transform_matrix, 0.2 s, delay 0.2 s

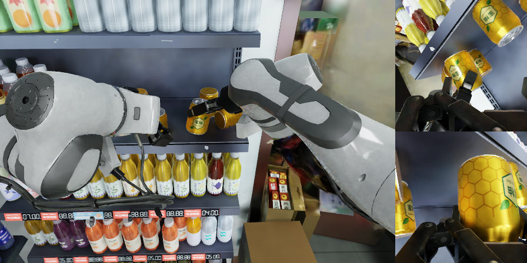R 528 125 96, 30 77 -56, -84 49 23, 65. L 392 193 149, 82 -15 -55, 48 69 53, 89. Camera -108 2 474, 81 16 -57, 19 -98 0
right matrix: -0.453 -0.839 0.301 0.528 -0.398 0.492 0.774 0.125 -0.798 0.231 -0.557 0.096; gripper: 0.065
left matrix: -0.298 0.484 0.823 0.392 0.704 0.693 -0.153 0.193 -0.644 0.534 -0.547 0.149; gripper: 0.089

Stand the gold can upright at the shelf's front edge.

right matrix: -0.307 -0.882 0.357 0.520 -0.558 0.470 0.684 0.165 -0.771 0.011 -0.637 0.073; gripper: 0.026
left matrix: -0.303 0.506 0.808 0.395 0.719 0.678 -0.155 0.193 -0.626 0.533 -0.569 0.142
